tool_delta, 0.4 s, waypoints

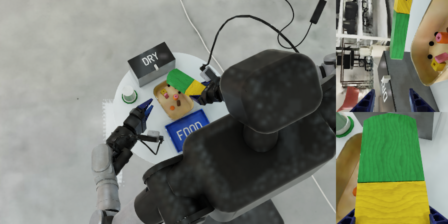R 112 1273 458, -68 68 29, 57 22 79, 70. L -63 1224 385, 56 28 78, 0 94 -34, 39. Camera 1377, 0 96 28, 100 0 0

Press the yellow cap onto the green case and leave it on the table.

R474550496477504504460 L512505478499499499501
